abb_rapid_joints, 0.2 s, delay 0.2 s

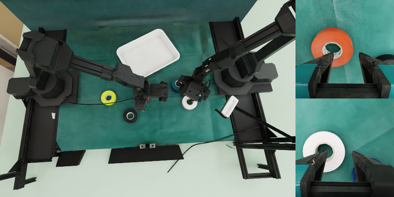R joints 9 -7 57 39 28 -78, -101 -208 44, -33 24 -91, 58 82 1, 41. L joints -12 29 -2 0 62 -3, -95 10 41, -1 -2 -100, -99 15 1, 42. Camera -315 -11 807, 28 -1 -96, -6 -100 -1
T_ROB_R: MoveAbsJ [9.1,-7.1,57.0,38.7,27.7,-78.4], vmax, fine, tool0;
T_ROB_R: g_MoveTo 41.4;
T_ROB_L: MoveAbsJ [-11.9,29.0,-2.5,0.1,61.6,-3.3], vmax, fine, tool0;
T_ROB_L: g_MoveTo 42.4;

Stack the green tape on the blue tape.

T_ROB_R: MoveAbsJ [10.4,-3.2,56.8,40.5,25.5,-79.9], vmax, fine, tool0;
T_ROB_R: g_MoveTo 41.7;
T_ROB_L: MoveAbsJ [-11.8,31.0,-2.4,0.1,60.2,-3.3], vmax, fine, tool0;
